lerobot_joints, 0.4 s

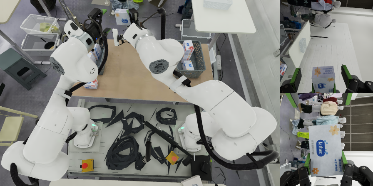R joints 10 -32 33 -121 -50 164 -19, 395 46 582, 91 38 -16, 15 4 99, 55. L joints 1 -60 -30 -143 -55 167 -65, 387 155 574, 91 -39 -14, 16 2 99, 81. Camera -221 -24 1069, 42 2 -91, 4 -100 0
{"right_j1.pos": 10.0, "right_j2.pos": -31.8, "right_j3.pos": 32.8, "right_j4.pos": -121.0, "right_j5.pos": -49.8, "right_j6.pos": 163.7, "right_j7.pos": -19.1, "right_grip.pos": 67, "left_j1.pos": 0.5, "left_j2.pos": -60.0, "left_j3.pos": -30.2, "left_j4.pos": -143.2, "left_j5.pos": -55.4, "left_j6.pos": 167.0, "left_j7.pos": -64.9, "left_grip.pos": 99}

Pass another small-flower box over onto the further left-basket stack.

{"right_j1.pos": 10.0, "right_j2.pos": -31.8, "right_j3.pos": 32.9, "right_j4.pos": -120.9, "right_j5.pos": -49.8, "right_j6.pos": 163.1, "right_j7.pos": -19.1, "right_grip.pos": 19, "left_j1.pos": 5.3, "left_j2.pos": -54.6, "left_j3.pos": -38.1, "left_j4.pos": -137.8, "left_j5.pos": -55.3, "left_j6.pos": 171.5, "left_j7.pos": -69.9, "left_grip.pos": 100}
